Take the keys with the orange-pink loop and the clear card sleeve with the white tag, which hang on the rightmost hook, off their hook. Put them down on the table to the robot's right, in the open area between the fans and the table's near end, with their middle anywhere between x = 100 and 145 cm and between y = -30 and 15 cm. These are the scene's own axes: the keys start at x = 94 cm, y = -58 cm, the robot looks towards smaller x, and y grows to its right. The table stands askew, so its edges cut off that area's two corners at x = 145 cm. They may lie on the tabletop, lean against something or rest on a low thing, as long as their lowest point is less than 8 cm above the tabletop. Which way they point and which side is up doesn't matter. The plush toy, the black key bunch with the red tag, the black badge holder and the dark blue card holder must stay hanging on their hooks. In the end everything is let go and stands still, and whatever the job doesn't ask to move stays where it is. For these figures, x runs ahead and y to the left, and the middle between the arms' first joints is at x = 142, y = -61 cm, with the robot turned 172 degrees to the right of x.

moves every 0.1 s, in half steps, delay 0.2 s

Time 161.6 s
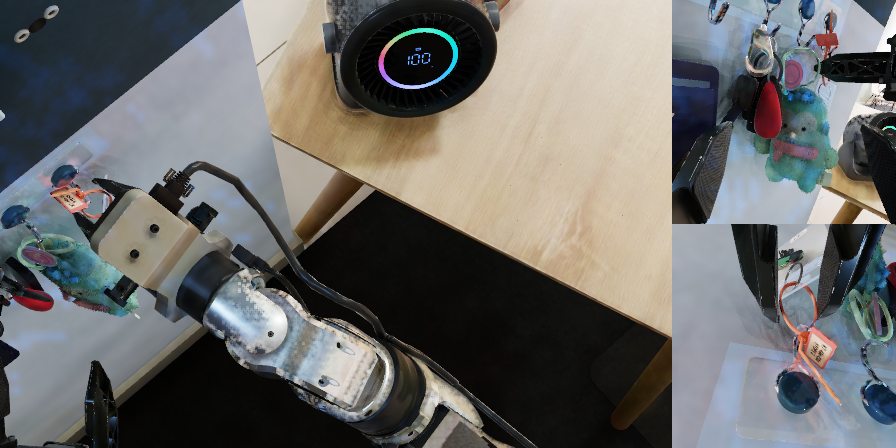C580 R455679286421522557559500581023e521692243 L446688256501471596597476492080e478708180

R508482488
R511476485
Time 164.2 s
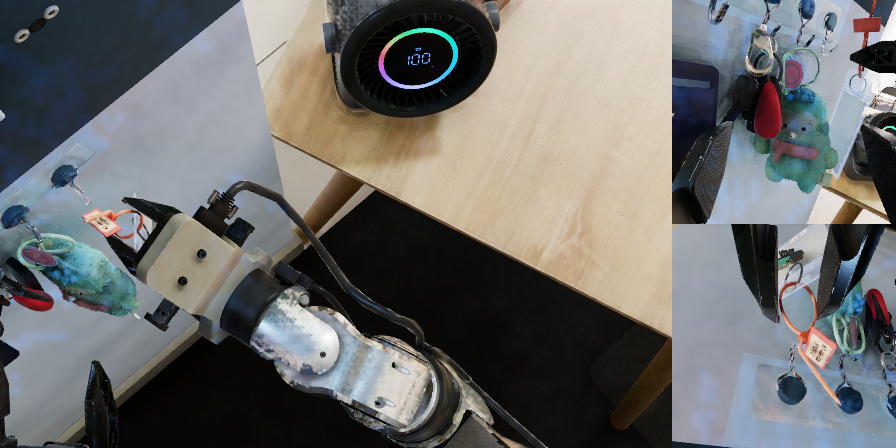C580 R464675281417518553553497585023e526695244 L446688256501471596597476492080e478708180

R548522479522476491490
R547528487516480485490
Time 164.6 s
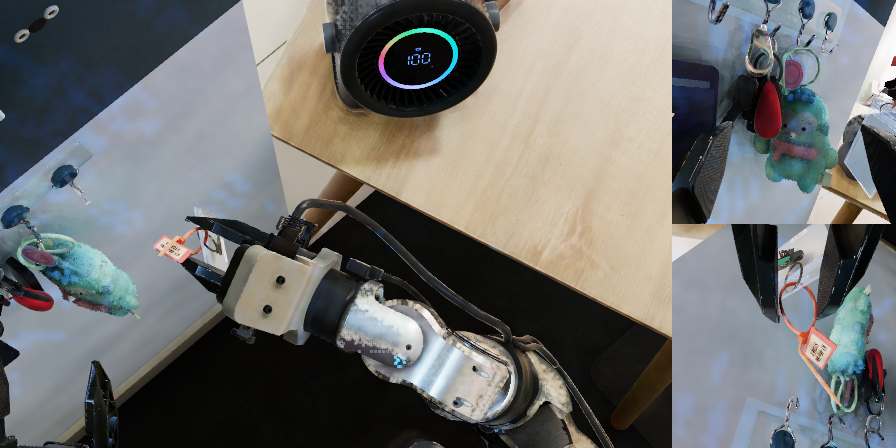C580 R474680278411518541538483591023e542700248 L446688256501471596597476492080e478708180

R552538507508492476490
R556540512509492474490
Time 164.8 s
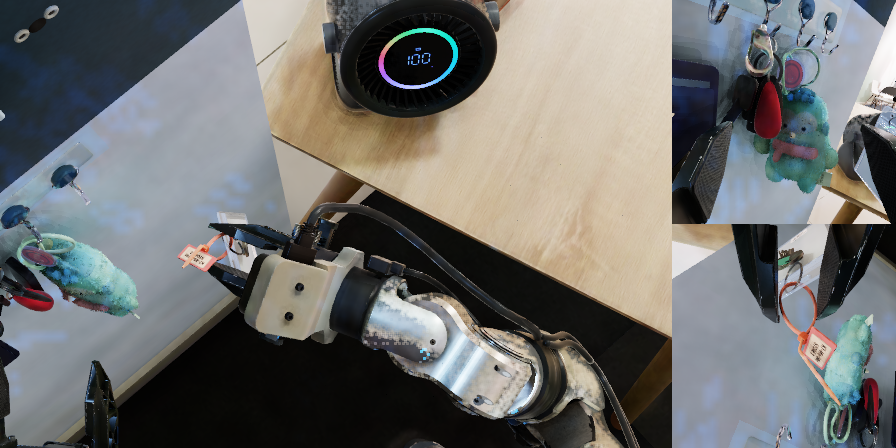C580 R479684277410523538532476592023e548700249 L446688256501471596597476492080e478708180

R553536514507496475490
R553534517506496473490
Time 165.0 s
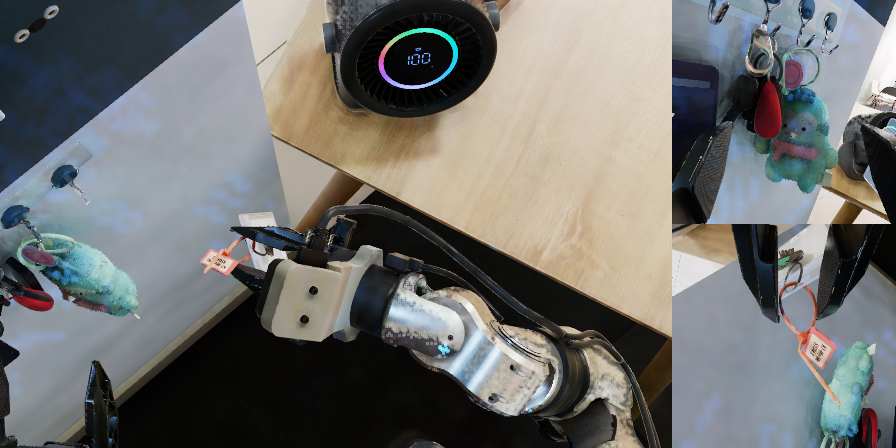C580 R483688277411530535527472592023e554699250 L446688256501471596597476492080e478708180

R560536522506498471490
R555532523504500475490
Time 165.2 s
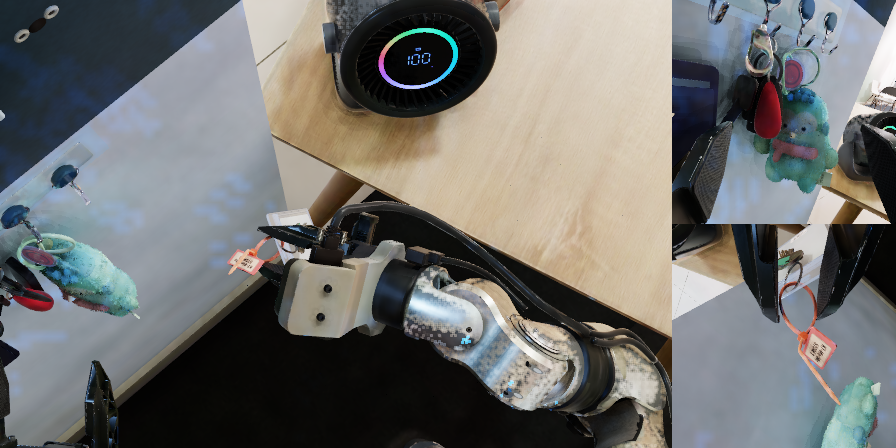C580 R487692278413537534522468592023e560697250 L446688256501471596597476492080e478708180

R555530526504502475490
R562532531506502471490
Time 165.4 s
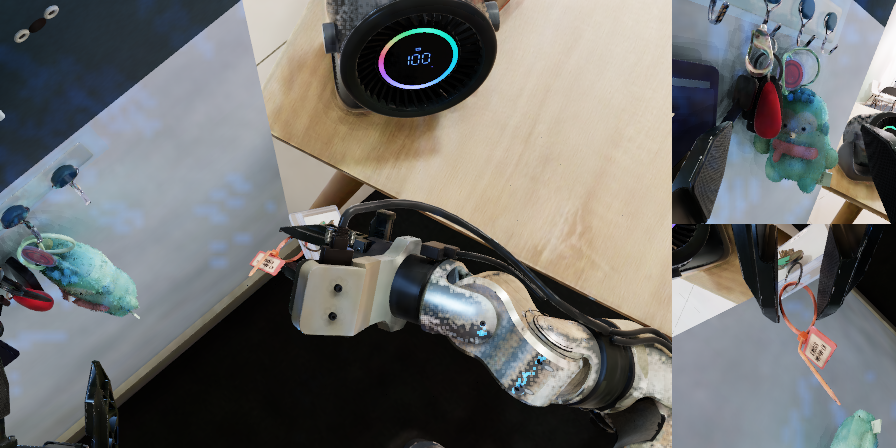C580 R492696279417545532516465592023e564695251 L446688256501471596597476492080e478708180

R558526532507504472490
R560524535507504472490
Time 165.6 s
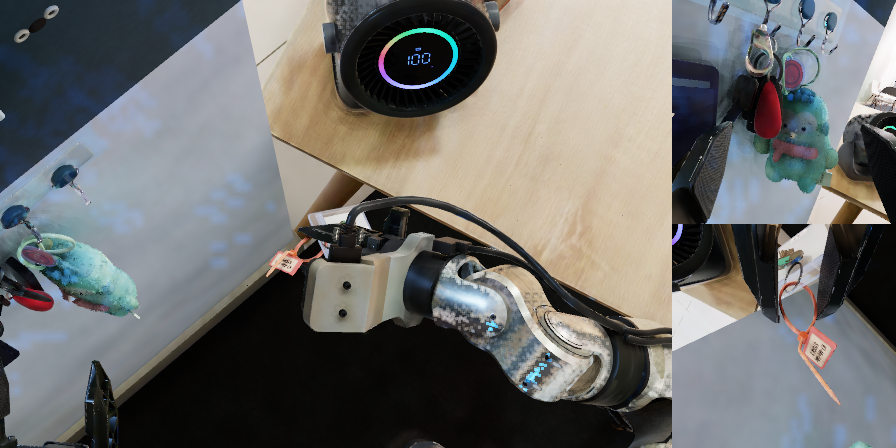C580 R496700280420552531512463592023e568693251 L446688256501471596597476492080e478708180

R566528538507504469490
R560524535507506472490
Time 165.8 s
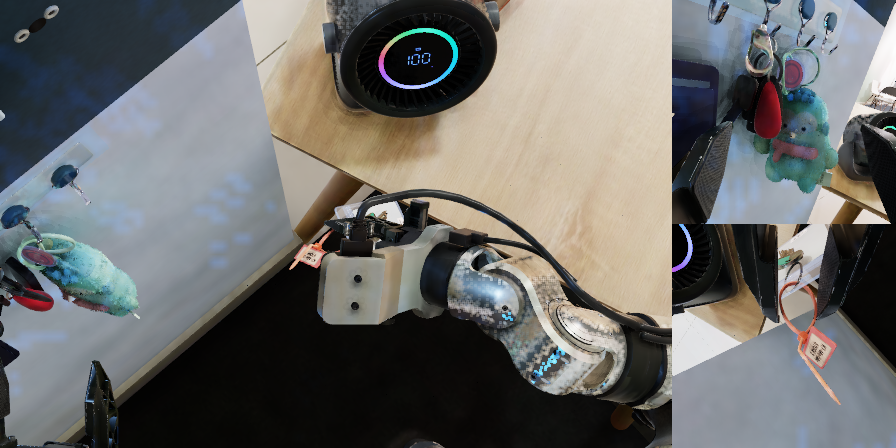C580 R501703281425559532508461592023e571690251 L446688256501471596597476492080e478708180

R559518539510506472490
R566520541510506469490
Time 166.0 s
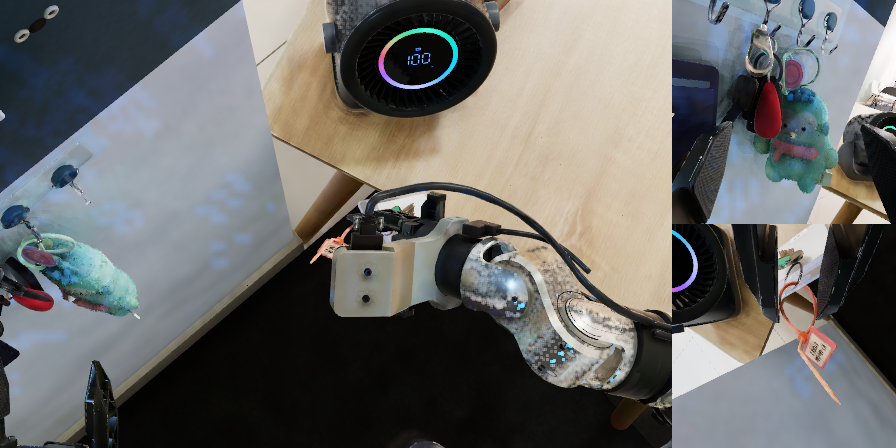C580 R506706283431565532504459591023e574687250 L446688256501471596597476492080e478708180

R563520541510506472490
R563518541510504472490
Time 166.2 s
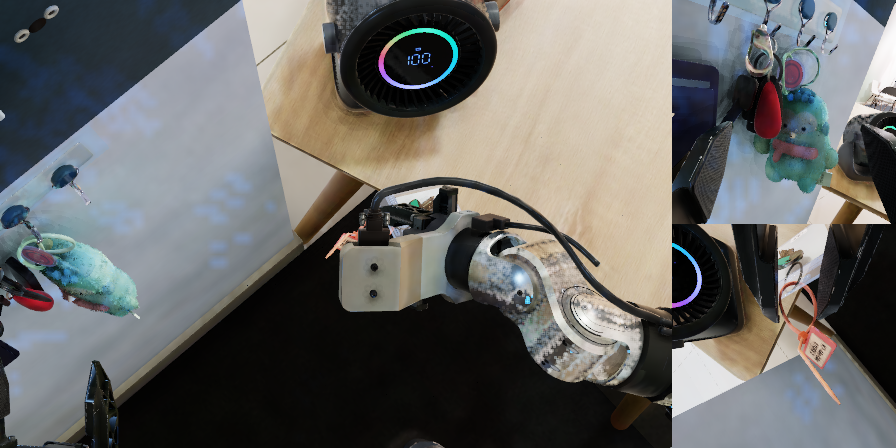C580 R510708285437570533501458591023e576684250 L446688256501471596597476492080e478708180

R567518545512504471490
R565516543512504471490
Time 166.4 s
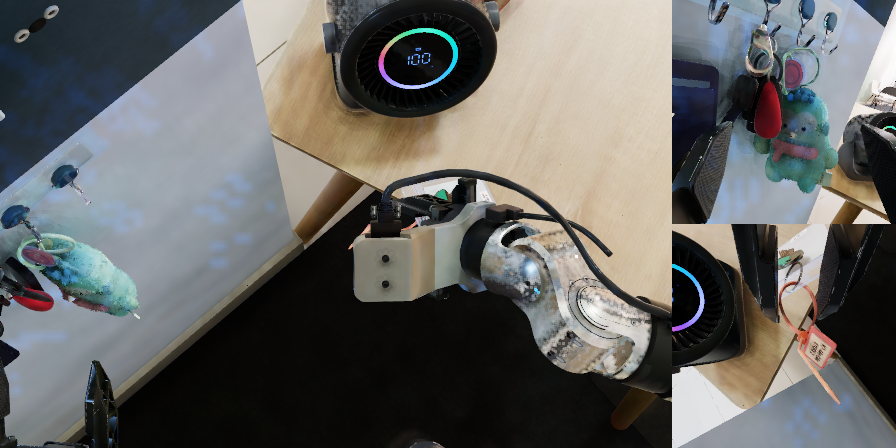C580 R515711288444575535497456590023e578681250 L446688256501471596597476492080e478708180

R567518542510504472490
R571518544510504469490
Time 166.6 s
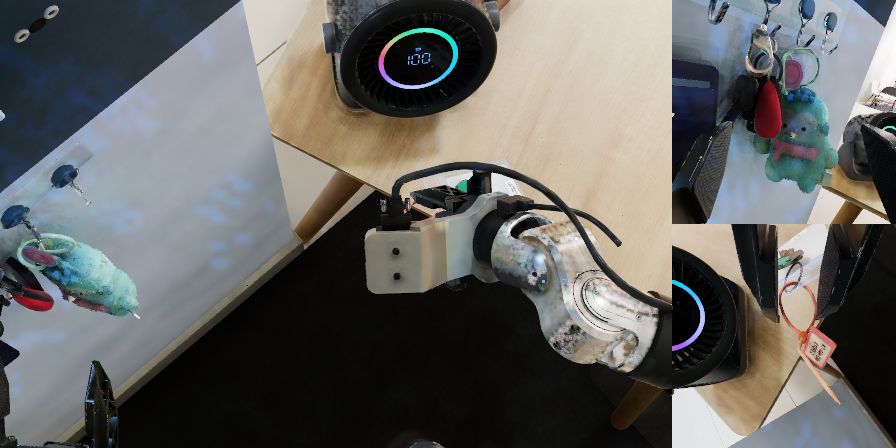C580 R521714290451579536493455589023e579679249 L446688256501471596597476492080e478708180

R574518544512504471490
R574520541510504472490
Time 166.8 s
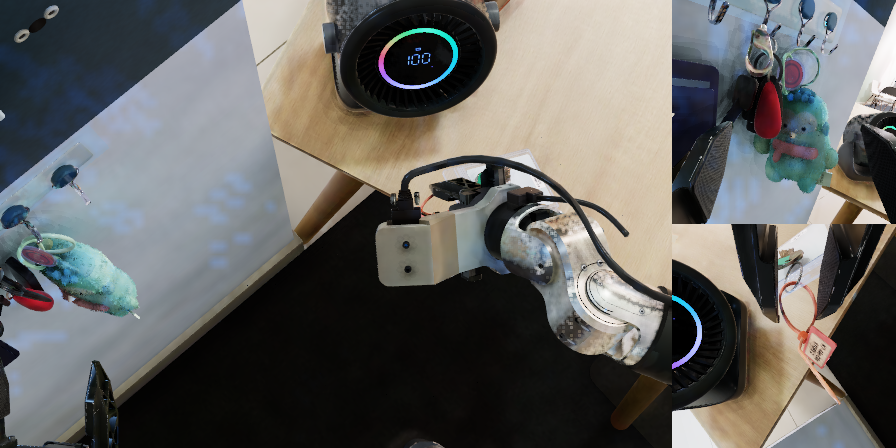C580 R526716292458583537489455588023e580677249 L446688256501471596597476492080e478708180

R579526537507504472490
R581526537506504471490
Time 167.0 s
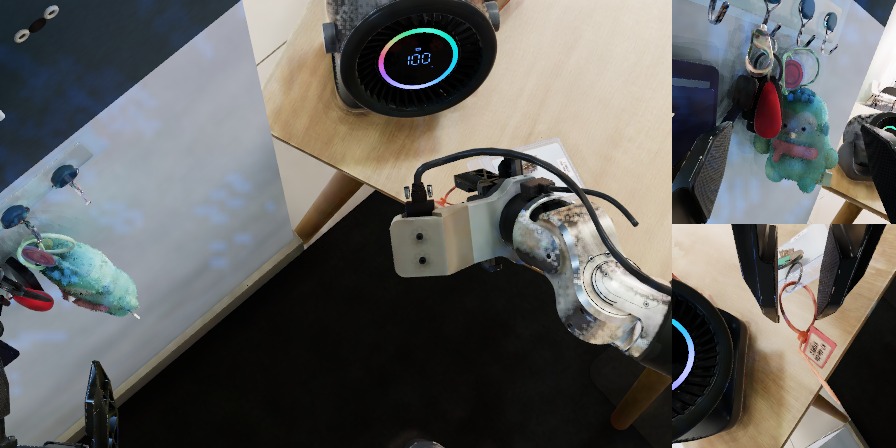C580 R531719295465585538485454588023e581676249 L446688256501471596597476492080e478708180

R562516531505504479490
R565514528504504480490
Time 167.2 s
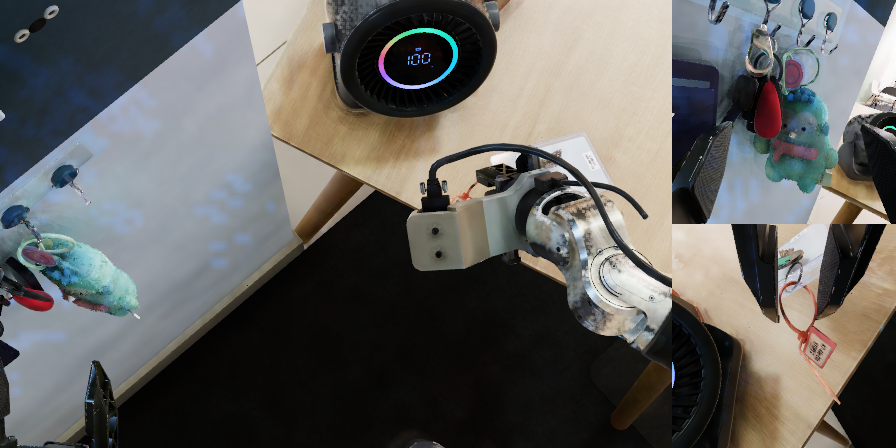C580 R537723297472588539482455588023e582675248 L446688256501471596597476492080e478708180

R574518526503504479490
R578520524503504476490
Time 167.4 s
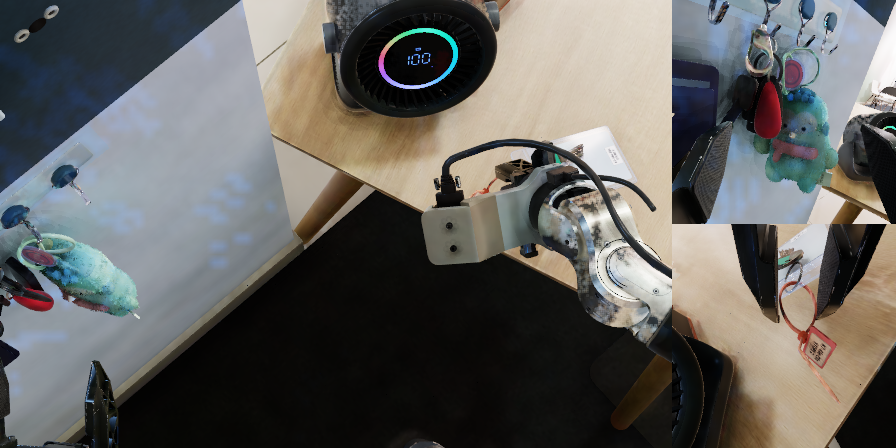C580 R542725298477589539479457588023e582674248 L446688256501471596597476492080e478708180

R559524525505504485490
R545526524505504490490
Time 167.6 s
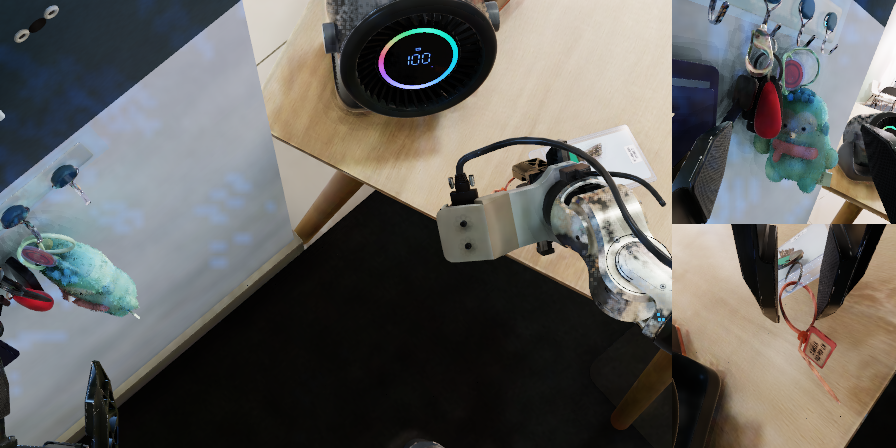C580 R547728299482591538477459588023e583674247 L446688256501471596597476492080e478708180

R538526525506504495490
R531514520506502495490
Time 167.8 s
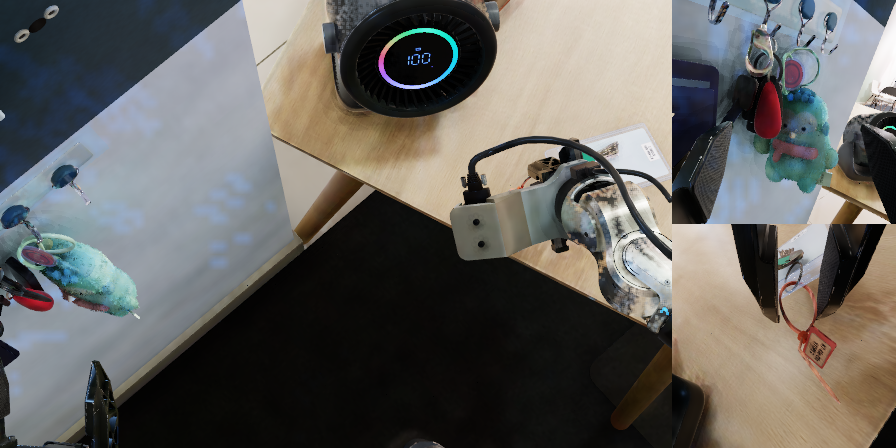C580 R551731300486592537475460588023e583675247 L446688256501471596597476492080e478708180

R525512516506502498490
R520510514506504498490
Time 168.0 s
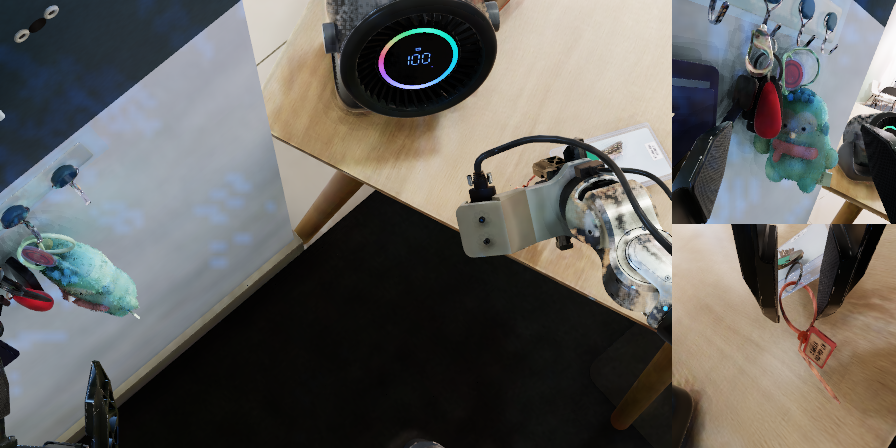C580 R553734301486592538475460588023e583676247 L446688256501471596597476492080e478708180

R518512514506504498490
R519506515504504496490
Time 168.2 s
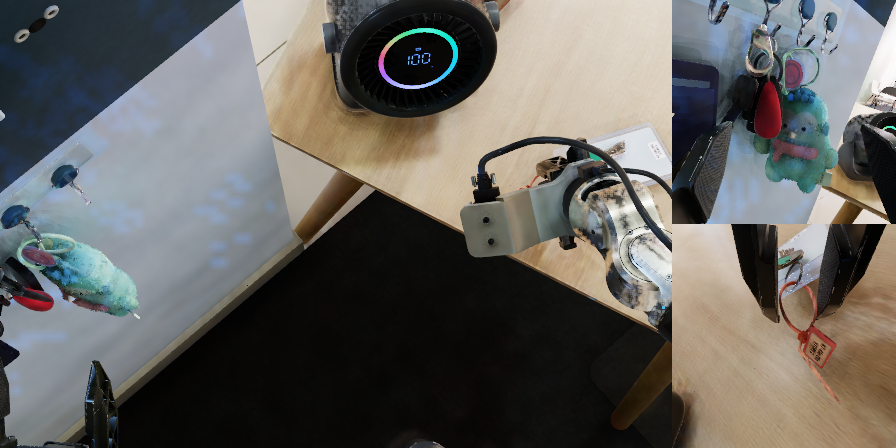C580 R554736301486592538475460588023e583678247 L446688256501471596597476492080e478708180

R519506512504504496490
R518508511503504497490
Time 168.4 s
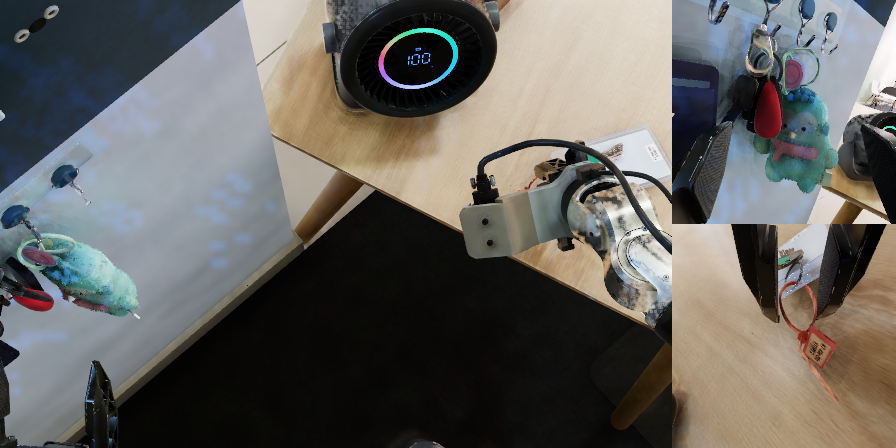C580 R554738301486591538475460588023e582679247 L446688256501471596597476492080e478708180

R518512508
R518510505
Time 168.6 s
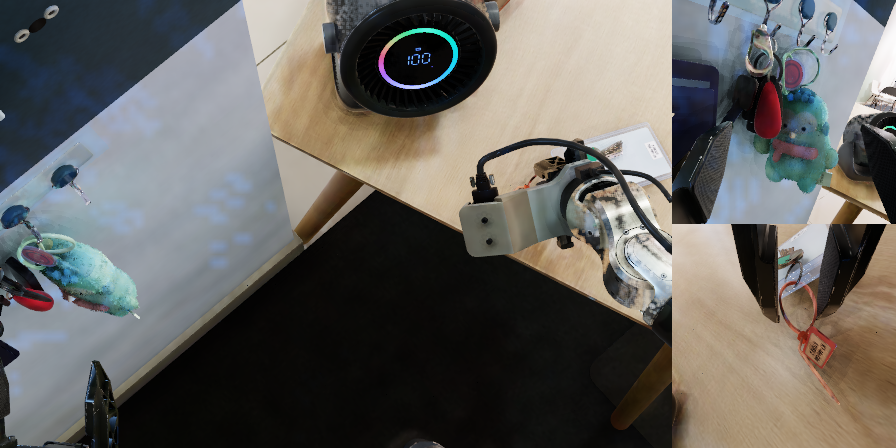C580 R554738302486591539475459588023e582679247 L446688256501471596597476492080e478708180

R520504504502504496490
R520502504502506496490
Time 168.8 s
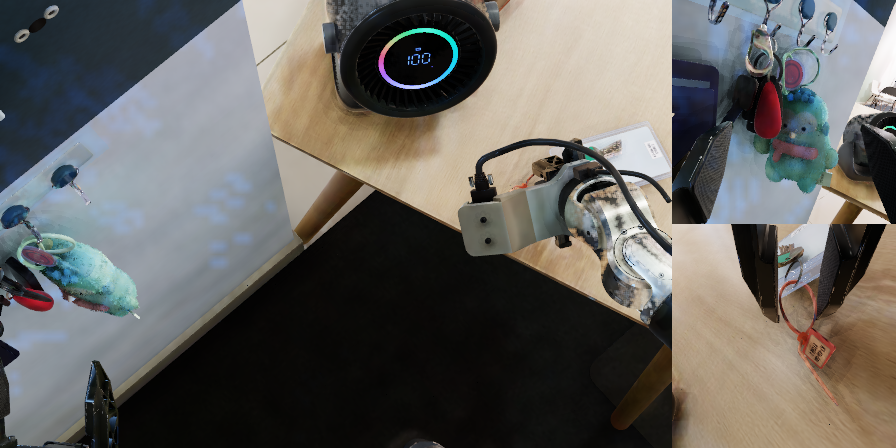C580 R553739303485591539475458587023e582680247 L446688256501471596597476492080e478708180

R520500504500506497490
R520498504500506497490
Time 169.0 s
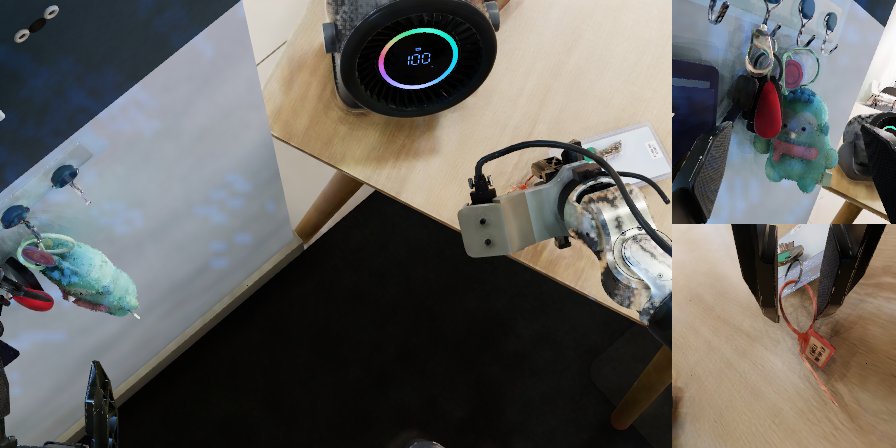C580 R553740302486591540474458587023e582681247 L446688256501471596597476492080e478708180

R520498504
R520498504500506497490
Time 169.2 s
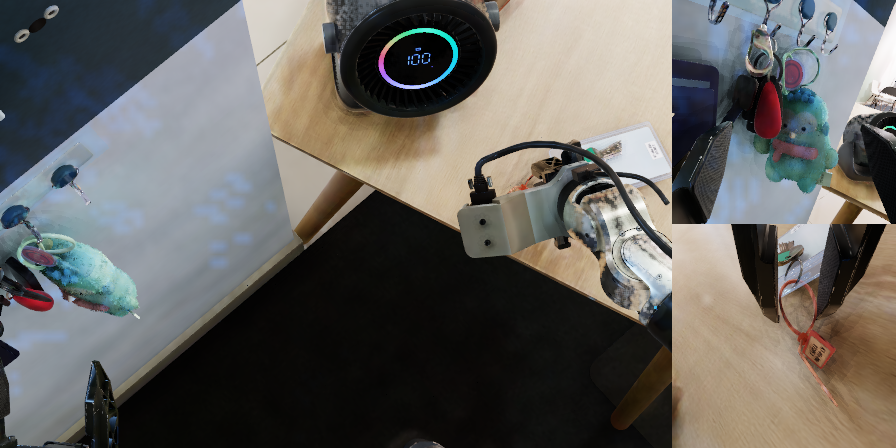C580 R553740302486591540474458587023e582681247 L446688256501471596597476492080e478708180

R520498504500506497490
R520498504500506497490
R520498504500506497490
R520498504500506497490
R515496505
R508494506
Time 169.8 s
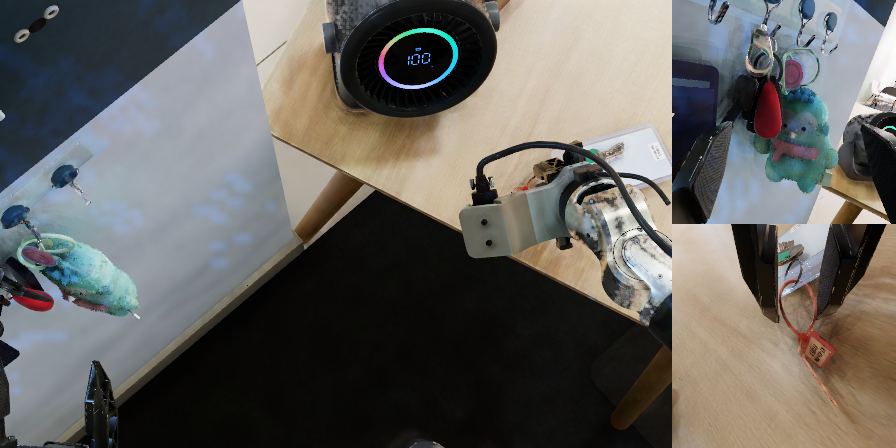C580 R554740302487591539475459587023e582681247 L446688256501471596597476492080e478708180

R502494506
R501496504
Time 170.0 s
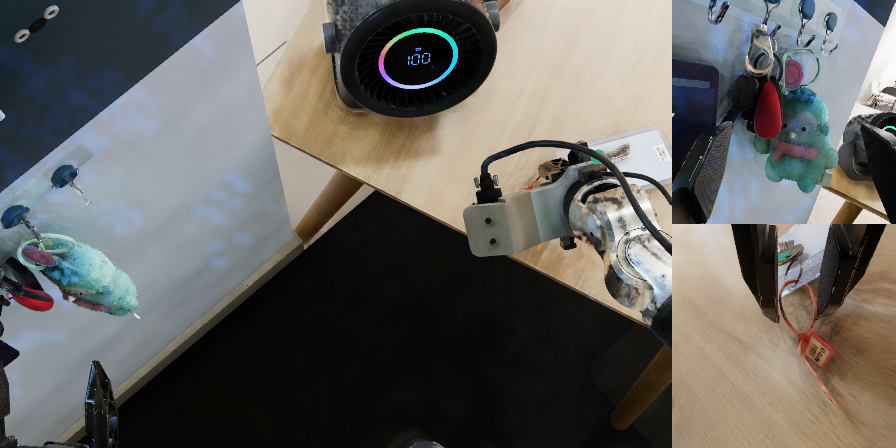C580 R555741302487591539476459588023e582681247 L446688256501471596597476492080e478708180

R501496504
R501496504
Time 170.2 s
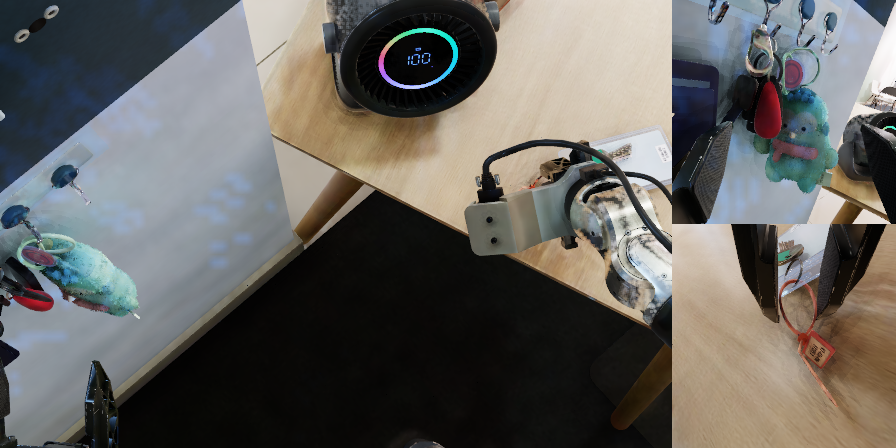C580 R556740302488591539476459588023e582681247 L446688256501471596597476492080e478708180

R501496504
R501496504
R501496504
R501496504
R501496504
R501496504
R501496504
R500496503
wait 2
R499498501501498499514
R499498501501498499514
R499498501501498499512
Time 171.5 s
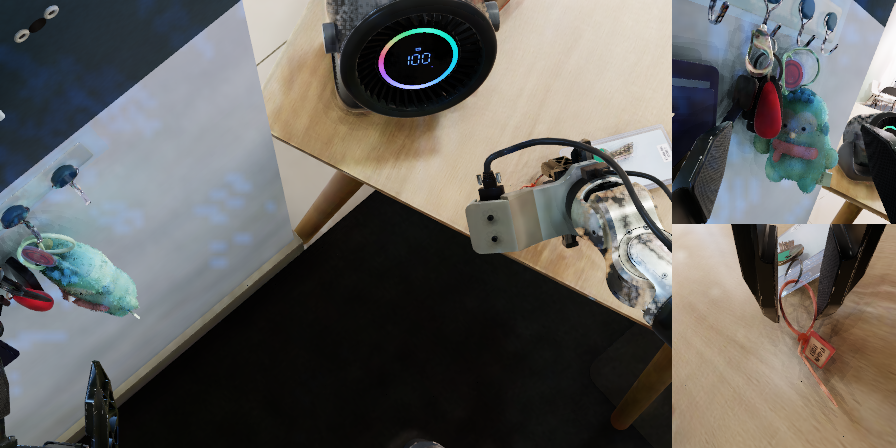C580 R556740303488591539476459588023e582681247 L446688256501471596597476492080e478708180

hold
hold
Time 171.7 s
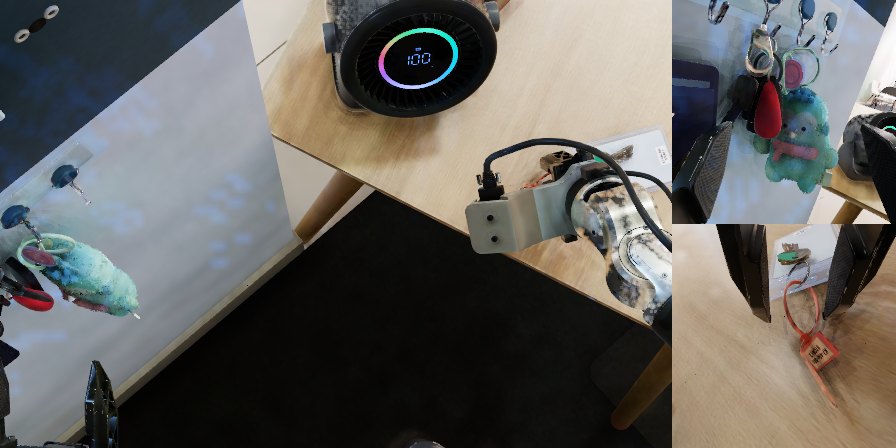C580 R556740303488591539476459588034e582681247 L446688256501471596597476492080e478708180

hold
hold
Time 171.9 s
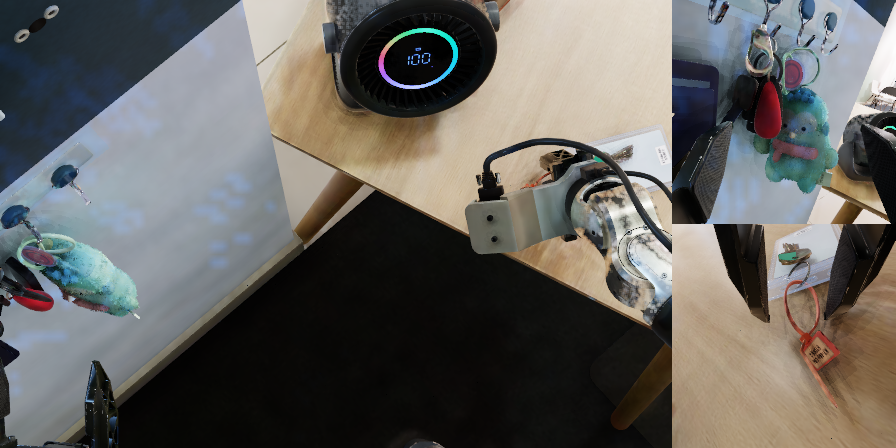C580 R556740303488591540476459588035e582681247 L446688256501471596597476492080e478708180

R503484495
R503470489
R499448490
R490434495
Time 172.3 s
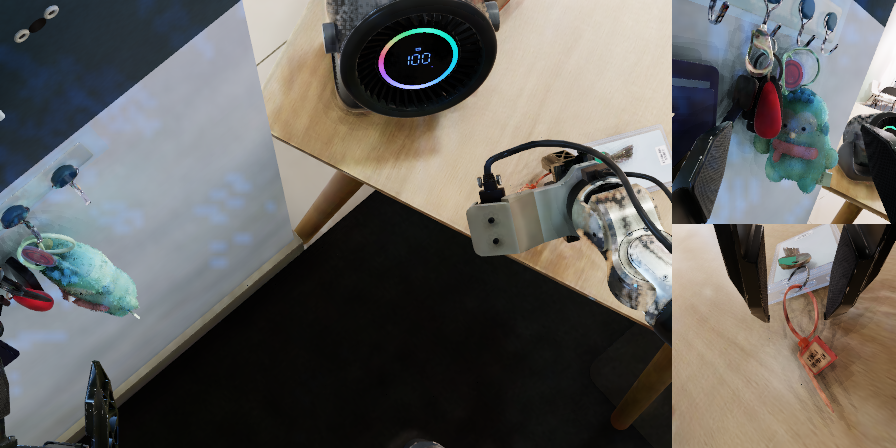C580 R557739302489591540474459587035e583679246 L446688256501471596597476492080e478708180

R492434500
R492440500500502506500
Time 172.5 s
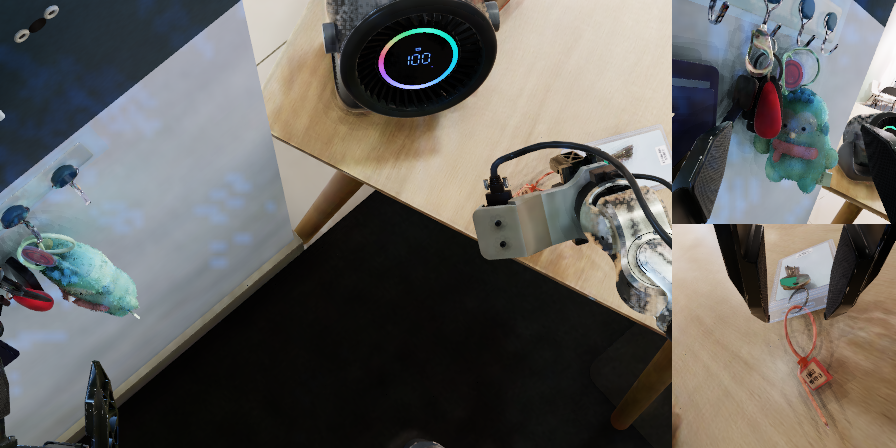C580 R558735301490591540474459587035e584676246 L446688256501471596597476492080e478708180

R493454498500502506500
R493462501
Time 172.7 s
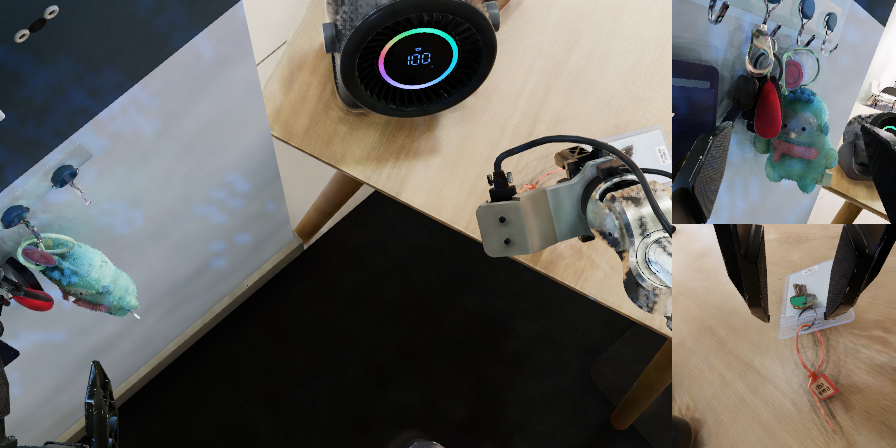C580 R558729301490591540474459587035e585672245 L446688256501471596597476492080e478708180

R491478502
R496488501
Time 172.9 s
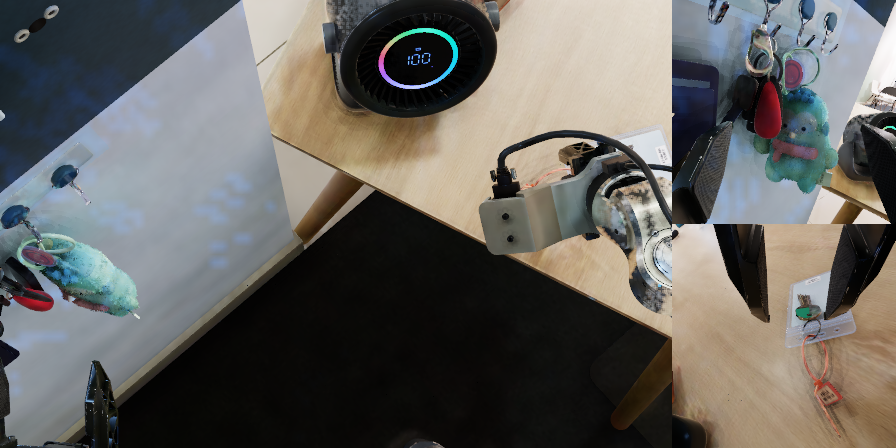C580 R557725301490591540474458587035e585670245 L446688256501471596597476492080e478708180

hold
hold
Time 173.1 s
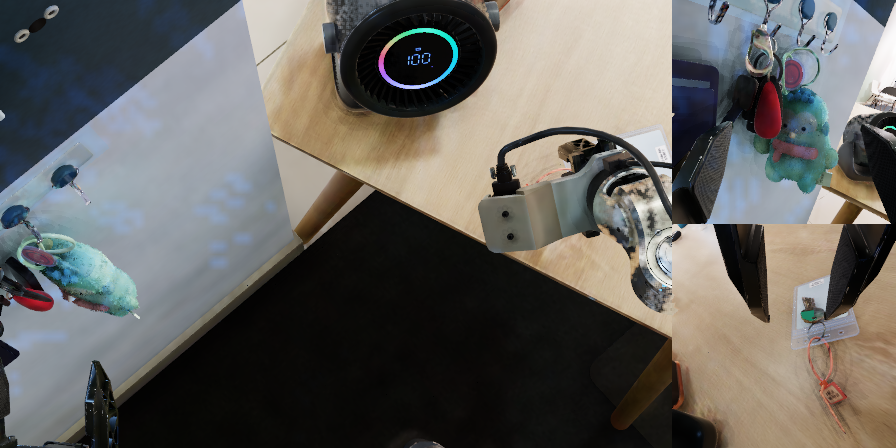C580 R557724301489591541475458587035e586669245 L446688256501471596597476492080e478708180

hold
hold
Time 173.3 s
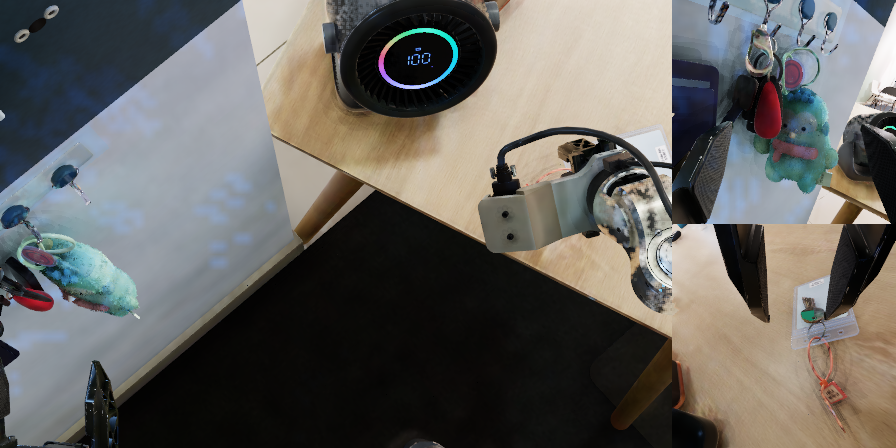C580 R557723301489591541475458587035e586669245 L446688256501471596597476492080e478708180

hold
hold
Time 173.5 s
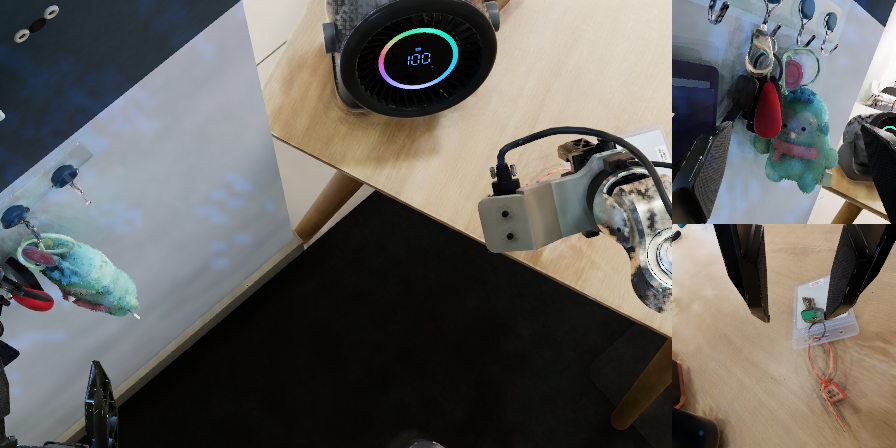C580 R557723301488591541475458587035e586669245 L446688256501471596597476492080e478708180

hold
hold
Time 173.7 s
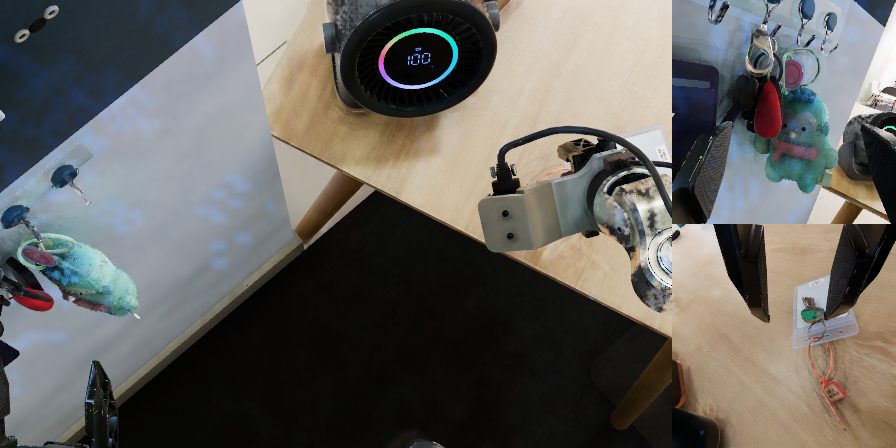C580 R556723301488591540475458587035e586669245 L446688256501471596597476492080e478708180

hold
hold
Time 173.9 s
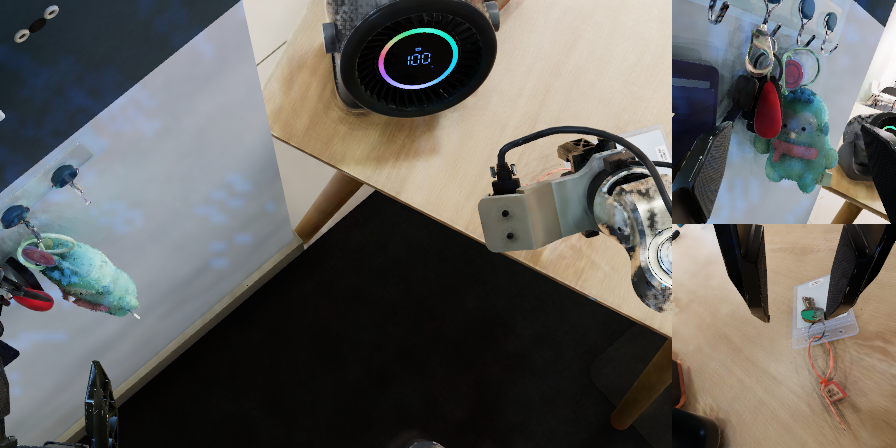C580 R556723301488591540475458587035e586669245 L446688256501471596597476492080e478708180

hold
hold
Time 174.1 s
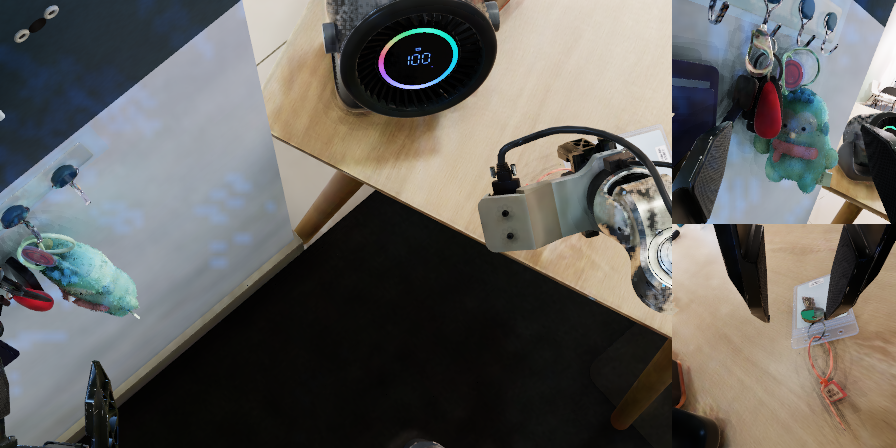C580 R556723301488591540475458587035e586669245 L446688256501471596597476492080e478708180

hold
hold
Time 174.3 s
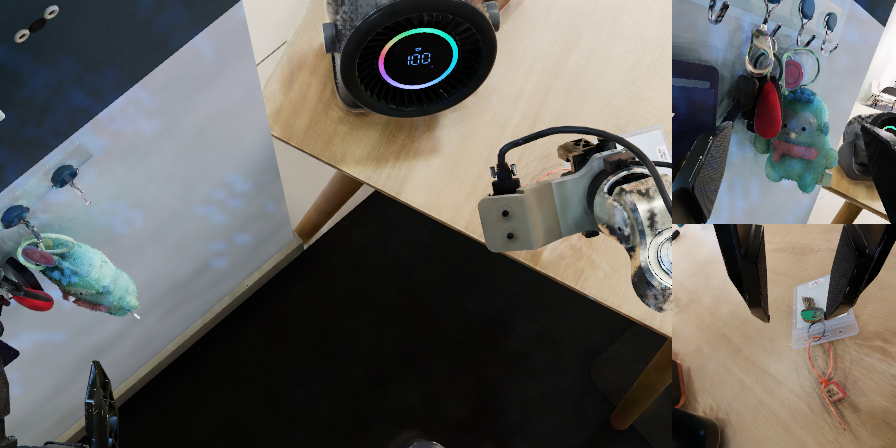C580 R556723301488591540475458587035e586669245 L446688256501471596597476492080e478708180

hold
hold
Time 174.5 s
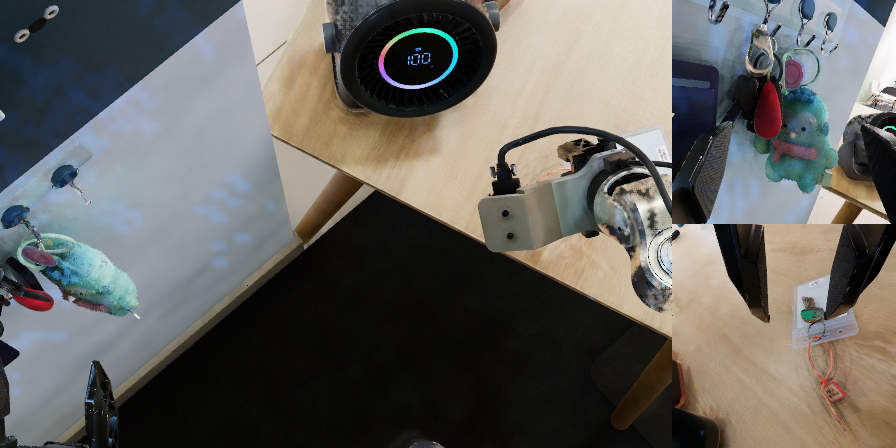C580 R556723301488591540475458587035e586669245 L446688256501471596597476492080e478708180

hold
hold
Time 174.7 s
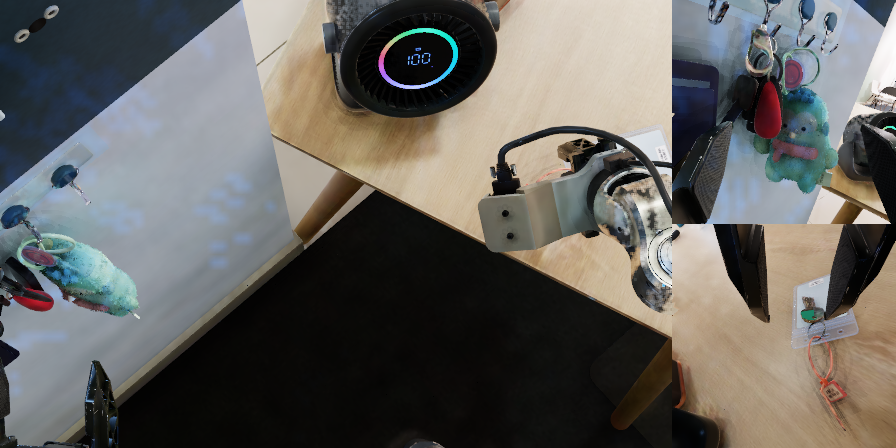C580 R556723301488591540475458587035e586669245 L446688256501471596597476492080e478708180

done
